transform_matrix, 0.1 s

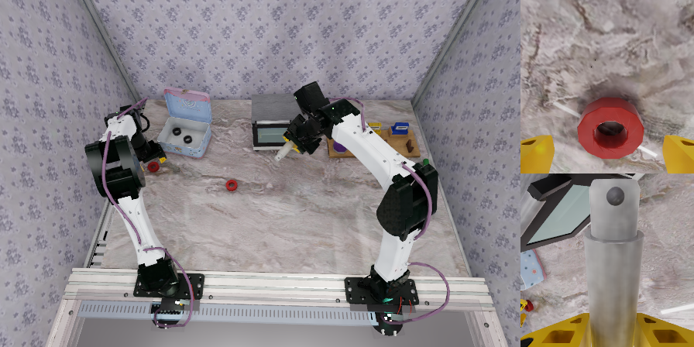R 384 -51 198, 34 35 -87, -51 -71 -49, 24. L 409 447 28, 3 0 -100, 54 -84 1, 65. Camera -167 13 906, 53 4 -85, 3 -100 -2
right matrix: 0.792 -0.505 0.342 0.384 -0.607 -0.711 0.355 -0.051 0.064 -0.489 -0.870 0.198; gripper: 0.024
left matrix: 0.841 0.540 0.029 0.409 0.541 -0.841 0.004 0.447 0.027 0.013 -1.000 0.028; gripper: 0.065

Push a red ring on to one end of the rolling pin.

right matrix: 0.792 -0.506 0.341 0.384 -0.607 -0.711 0.354 -0.051 0.064 -0.488 -0.871 0.198; gripper: 0.012
left matrix: 0.850 0.526 0.013 0.412 0.526 -0.850 -0.014 0.447 0.004 0.018 -1.000 0.015; gripper: 0.066
